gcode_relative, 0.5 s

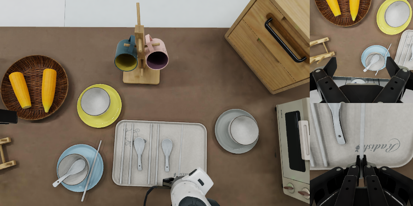R 304 -97 58, 1 -2 -100, -8 -100 2, 6. L 512 389 367, 0 0 -100, 5 -100 0, 88. Camera 473 10 904, 15 -2 -99, -1 -100 2

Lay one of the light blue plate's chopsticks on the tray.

T1 G91 G1 X0.5 Y0.6 Z-22.8 A0.0 B0.0 C0.1 S0.3
